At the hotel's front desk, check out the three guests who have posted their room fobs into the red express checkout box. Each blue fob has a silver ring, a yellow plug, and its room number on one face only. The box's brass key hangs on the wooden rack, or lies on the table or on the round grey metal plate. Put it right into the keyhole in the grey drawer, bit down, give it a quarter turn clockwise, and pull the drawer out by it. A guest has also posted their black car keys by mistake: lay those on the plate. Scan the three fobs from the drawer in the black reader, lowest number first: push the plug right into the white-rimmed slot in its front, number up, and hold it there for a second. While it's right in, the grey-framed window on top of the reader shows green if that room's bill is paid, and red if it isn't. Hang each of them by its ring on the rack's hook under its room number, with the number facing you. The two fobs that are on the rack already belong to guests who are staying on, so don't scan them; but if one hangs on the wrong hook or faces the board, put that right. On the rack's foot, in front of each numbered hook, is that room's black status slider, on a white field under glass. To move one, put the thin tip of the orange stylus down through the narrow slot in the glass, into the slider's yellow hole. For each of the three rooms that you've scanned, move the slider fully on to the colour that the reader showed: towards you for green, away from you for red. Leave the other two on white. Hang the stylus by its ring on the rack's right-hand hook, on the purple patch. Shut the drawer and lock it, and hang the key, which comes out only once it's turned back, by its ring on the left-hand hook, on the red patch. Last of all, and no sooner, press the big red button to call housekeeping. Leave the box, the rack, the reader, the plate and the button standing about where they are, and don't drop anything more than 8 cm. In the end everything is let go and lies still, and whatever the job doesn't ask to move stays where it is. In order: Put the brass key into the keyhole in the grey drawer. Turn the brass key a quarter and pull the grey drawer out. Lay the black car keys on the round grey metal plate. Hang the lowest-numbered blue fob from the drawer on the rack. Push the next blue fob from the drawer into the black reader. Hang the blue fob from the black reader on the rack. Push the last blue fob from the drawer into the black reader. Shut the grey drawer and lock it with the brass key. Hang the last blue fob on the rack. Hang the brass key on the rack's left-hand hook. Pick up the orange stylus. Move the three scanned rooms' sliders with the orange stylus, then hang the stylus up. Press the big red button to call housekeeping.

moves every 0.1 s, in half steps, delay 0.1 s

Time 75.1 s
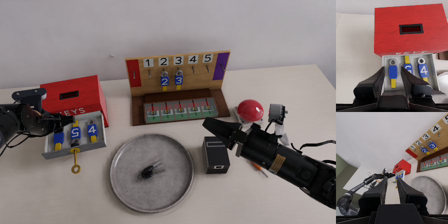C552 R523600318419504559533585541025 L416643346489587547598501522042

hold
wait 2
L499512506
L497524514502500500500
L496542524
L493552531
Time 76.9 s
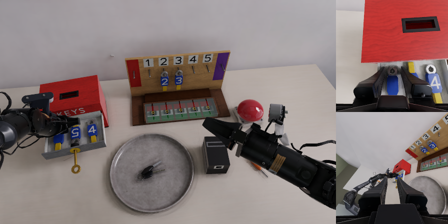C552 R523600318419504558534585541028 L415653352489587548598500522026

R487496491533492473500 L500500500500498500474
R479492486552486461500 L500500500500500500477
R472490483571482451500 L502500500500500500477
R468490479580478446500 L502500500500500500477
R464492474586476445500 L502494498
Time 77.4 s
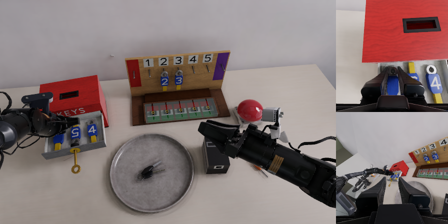C552 R520600315415506553547554570031 L415653352489587548597500523024

R465492470588474445500 L500486496
R465494468590472447500 L503470492
R465494468592470449500 L503452486
R465498468592470451500 L506436479
R467500466591470453500 L507428473
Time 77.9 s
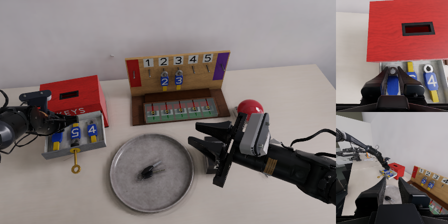C552 R514600309409511540538484591031 L415648351488586549597500523024

R471502469585470459500 L515430469
R475502471580472462500 L521434468500498496490
R480500478559478472500 L557446470502492480490
R486500484542484482500 L589456473504486464490
R491498493521492492500 L630466471504480444490
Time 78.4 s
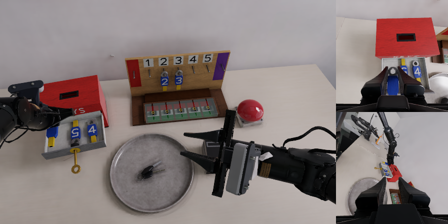C552 R510602304406517530512434574031 L421635347492585551596493526024

R494496497510496497500 L656474466503474432490
R494496497 L669472459498470423490
R494496499 L672468454494468419490
R496494500 L668460447489468416490
R496494500 L665456441485468414490
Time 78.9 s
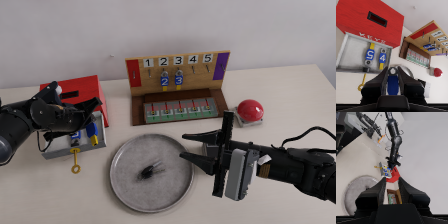C552 R510602304406517530510430571031 L453628341524581553574449544024

R496496500 L660450432479468413490
L655446426475470415490
L636444428472472421490
L620446430471474427490
L584460446478482445490
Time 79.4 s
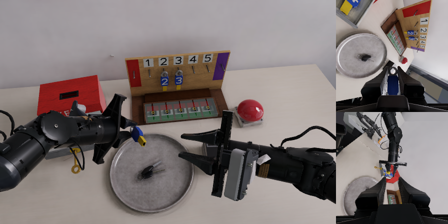C552 R509601304406517529510430571031 L483619327555567550526430566024

L554470461484488462490
L526484479492494479490
L511490487495496489490
L507494491
L505496490
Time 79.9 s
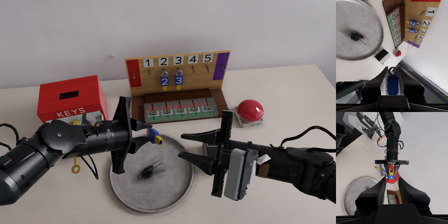C552 R509601304406517529510430571031 L489617323562562549511432572024

L505496492
L503496492
L503498494
L502498496
hold
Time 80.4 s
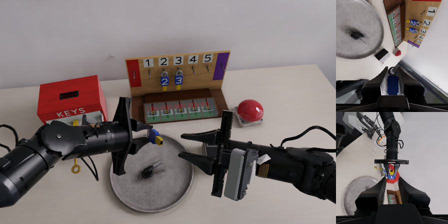C552 R509601304406517529510431571031 L490616322562562549511432572024

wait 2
R492500503
R483500504
R465502508
R451504511
R448506515
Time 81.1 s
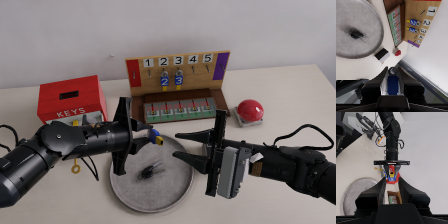C552 R504602305406517528510432573031 L490616322562561549511432572024

R452506517
R467504513
R479502510
R491500505
R496498502
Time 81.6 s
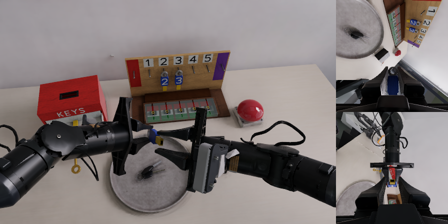C552 R497603307406517529510432572031 L490616322562561549511432572024

hold
hold
hold
R500500498504498500469
R500500498504498500469
R500498498504498500484
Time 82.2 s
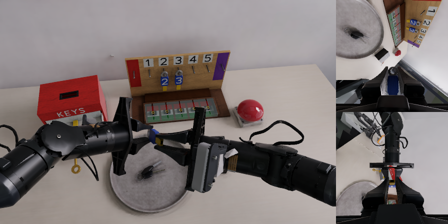C552 R497603307406517529510431572013 L490616322562561549511432572024

R500498498502498500488
R500498498502498500488
R500498498502498500488
R498500496
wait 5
L500502498500500500522
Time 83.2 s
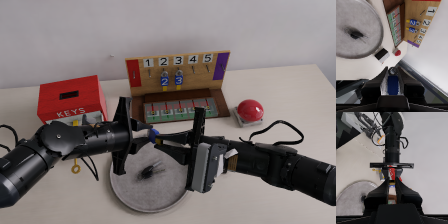C552 R497603307406517529510431571013 L490616322562561549511432572024

L500502498500500500522
L500502500500500500517
R502502502
R504504504
R504504504
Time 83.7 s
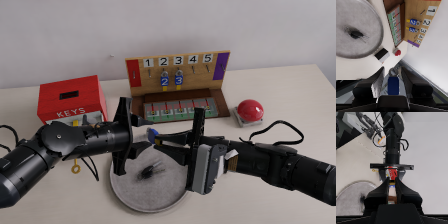C552 R496602307405516528509429570013 L490616322562561549511432572044

R502504504
L498500500
L498498500
L489490493
L479482486
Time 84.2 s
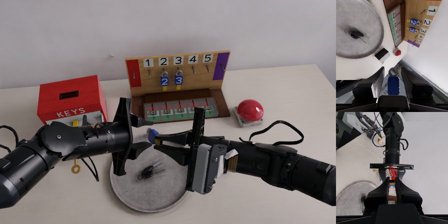C552 R497602307405516528509430571013 L490615322563561549511431572044

L468470475
L457462469500502502500
R503496508491506505490 L469452487513506509500
R505494515485510508490 L485446508529510515500
R514486536462522520490 L515430548552516524500
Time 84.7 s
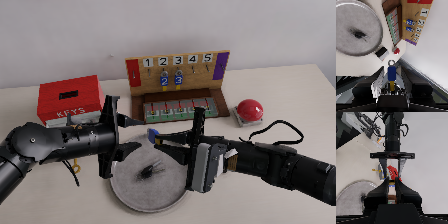C552 R497602308406516530512432573013 L485607318563560550514428568044

R523480553444532532490 L540418577571520530500
R531478568429540543490 L558412599577518528500
R540476579422546550490 L565418609574514524500
R546480581418546556490 L561430605559508514500
R550482580417546560490 L558440597546504507500
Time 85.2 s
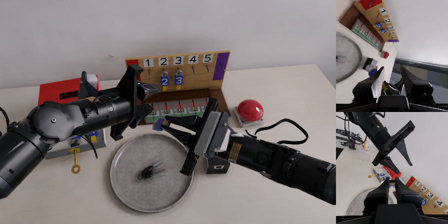C552 R502599320413510549546480586013 L496591336563542566535409525044

R552484576419544562490 L541458571528502501500
R555484574423544564490 L527474549518500500500
R557488570424544569490 L513486528510498499500
R557490566426542569490 L506490517506498499500
R560496563430542571490 L501494510
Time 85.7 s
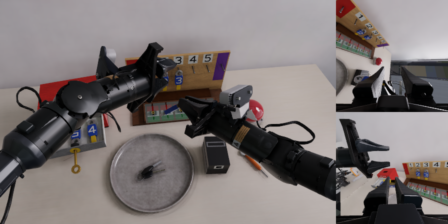C552 R513598334429509570564550558013 L502586345564534569535407513044

R560500559432542573490 L501494508
R561504553434542576490 L499494508
R561506549434542578490 L499496508
R560510542437542580490 L499496508
R558514538439540580490 L499498506
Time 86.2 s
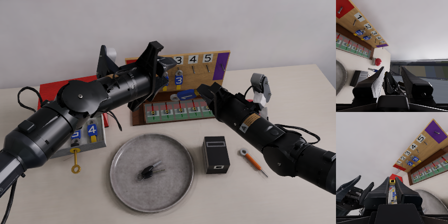C552 R525601344447516584534594503013 L502585345563533570535407512044

R535500534453534580490
R511486529465528581490
R472454521492518576490
R444428514517510570490
R447426507527506551490
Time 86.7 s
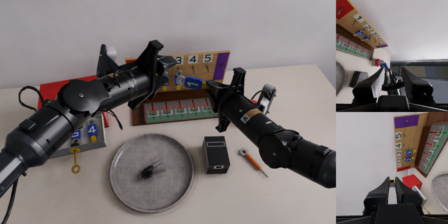C552 R525600349456511589480595478013 L502585346563533570535407512044

R464436502524504537490
R484456500516502520490
R494470501511502509490
R498478500508502505490
R498480500506500503490
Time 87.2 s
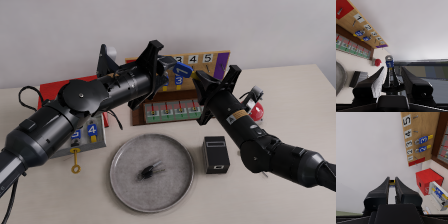C552 R521595349457498590466593486013 L502585346563533570535407512044

R500480502506500503490
R500482502506500501490
R500484500506500501490
R500488500
R500492500
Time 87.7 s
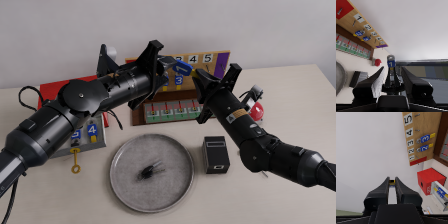C552 R520593349457496590464593487013 L502585346563533570535407512044

R500496500
hold
hold
hold
hold
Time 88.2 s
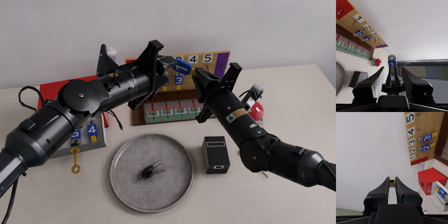C552 R520593349456495590465593488013 L502585346563533570535407512044

L506502505
L513506509498502500500
L526514523496502500500
L535520530494502499500
L537522532
L533520530
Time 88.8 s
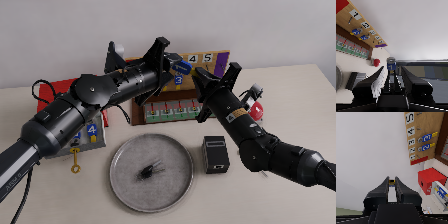C552 R520593349457495590465593488013 L507588351564534569534407514044

L524514521
L515508514
L507502507
hold
hold
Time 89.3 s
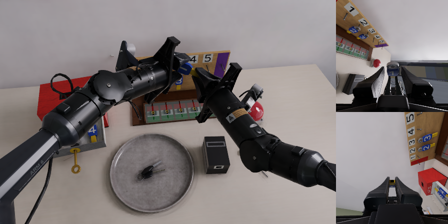C552 R520593349457495590465593488013 L510590354564534569534407514044

hold
L500500500500500500460
L500500500500500500460
L500500500500500500471
L500500500500500500474
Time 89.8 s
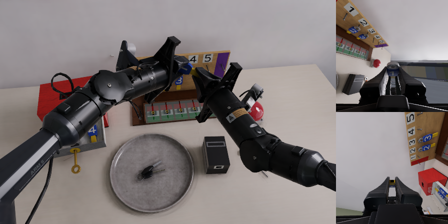C552 R520592349457495590464593488013 L510590354564534569535407514027

L500500500500500500474
L500500500500500500474
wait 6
R500500500500500500520
R500500500500500500520
R500500498500500500514
hold
hold
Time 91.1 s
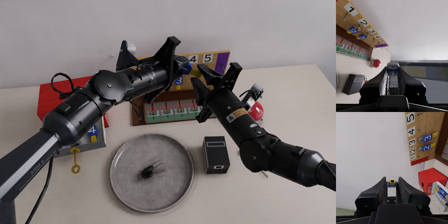C552 R520592349457495590465593488032 L510590354564534569535407514027

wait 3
R502500498
R508500485
R515500473
R525500454
R532498441502502498500
R542494448506502481500 L509508493503506508490
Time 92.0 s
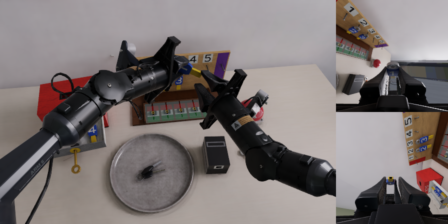C552 R524594343456496590466593488032 L510590354564534569535407514027

R550492463508502465500 L517518488508512515490
R558492480513500437500 L541542472518528538490
R567496495515502417500 L561566458526542555490
R575502496516500403500 L574586443531556570490
R577500492517498399500 L579594434534564578490
